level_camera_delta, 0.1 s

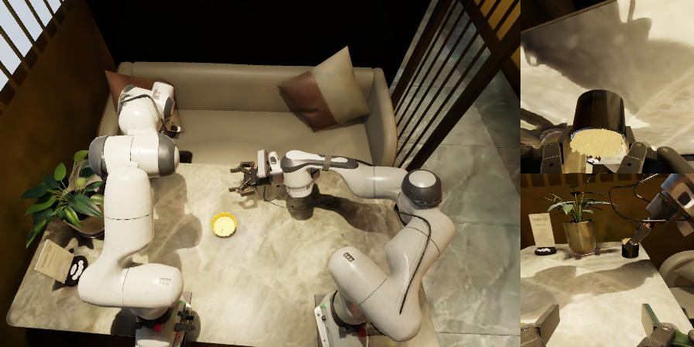R -109 1050 647, -97 22 -1, -1 3 100, 88. L -451 1075 721, -24 75 -62, 94 3 -34, 59. Camera 1165, 1 84 54, 100 -1 0

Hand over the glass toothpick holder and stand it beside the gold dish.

R478507501504499500500 L552485466501492497460
